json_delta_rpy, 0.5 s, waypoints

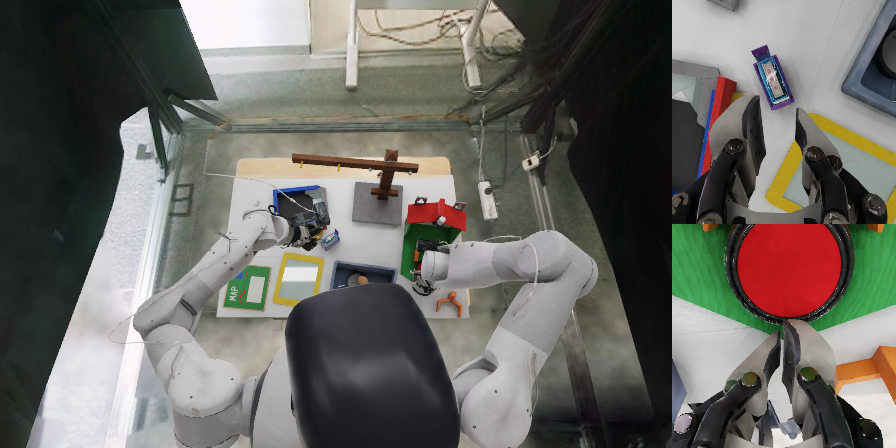R 334 -253 21, 9 -1 -100, -15 -99 0, 0. L 462 79 108, 19 -62 -76, -95 -31 1, 23. Camera 29 17 1239, 39 1 -92, 0 -100 -1

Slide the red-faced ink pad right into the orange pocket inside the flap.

{"right": {"position": {"x": 20.0, "y": -2.0, "z": 2.0}, "rotation": {"roll": -0.3, "pitch": -0.8, "yaw": -0.1}}, "left": {"position": {"x": -6.0, "y": 24.0, "z": -16.0}, "rotation": {"roll": -2.6, "pitch": -1.5, "yaw": -11.6}, "grip": 0.00}}
